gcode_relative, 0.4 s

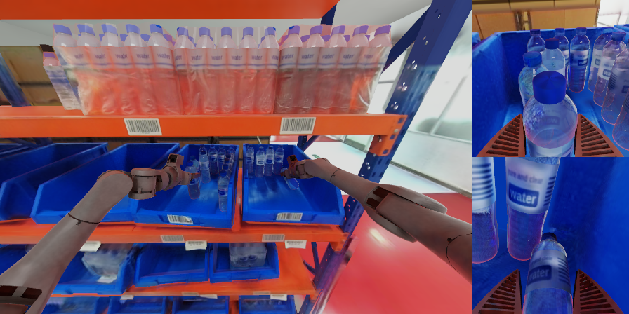R 873 -339 61, 81 -11 -58, 1 -98 21, 74. L 682 263 178, 88 -10 -46, -13 -99 -4, 70. Base. Camera 52 24 565, 91 0 -41, 0 -100 0

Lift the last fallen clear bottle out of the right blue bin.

T1 G91 G1 X2.2 Y-2.4 Z-7.8 A0.0 B0.0 C0.0 S75.4
T2 G91 G1 X15.9 Y-18.5 Z-8.7 A-0.6 B3.0 C0.2 S29.4
